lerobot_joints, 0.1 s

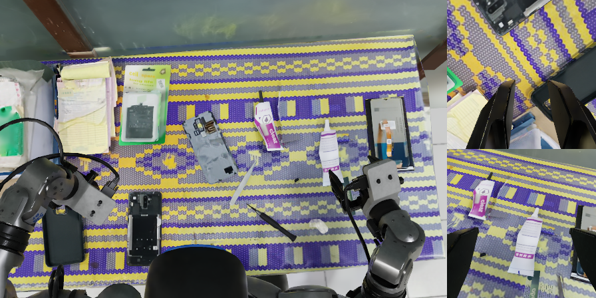R joints -1 -37 -51 -46 21 80 55, 231 -267 160, 80 25 -55, 30 -96 -1, 77. L joints -86 103 -81 -14 -14 -18 -78, 203 233 120, -8 -11 -99, -81 59 0, 28. Camera 109 -22 937, 21 -1 -98, -4 -100 0
{"right_j1.pos": -0.8, "right_j2.pos": -37.1, "right_j3.pos": -51.1, "right_j4.pos": -45.8, "right_j5.pos": 21.2, "right_j6.pos": 80.1, "right_j7.pos": 54.6, "right_grip.pos": 94, "left_j1.pos": -86.1, "left_j2.pos": 102.9, "left_j3.pos": -81.3, "left_j4.pos": -13.6, "left_j5.pos": -14.1, "left_j6.pos": -17.7, "left_j7.pos": -77.7, "left_grip.pos": 34}

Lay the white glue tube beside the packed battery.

{"right_j1.pos": -6.5, "right_j2.pos": -40.8, "right_j3.pos": -44.7, "right_j4.pos": -42.7, "right_j5.pos": 19.8, "right_j6.pos": 86.3, "right_j7.pos": 50.2, "right_grip.pos": 93, "left_j1.pos": -86.1, "left_j2.pos": 102.9, "left_j3.pos": -81.3, "left_j4.pos": -13.6, "left_j5.pos": -14.1, "left_j6.pos": -17.7, "left_j7.pos": -77.7, "left_grip.pos": 36}
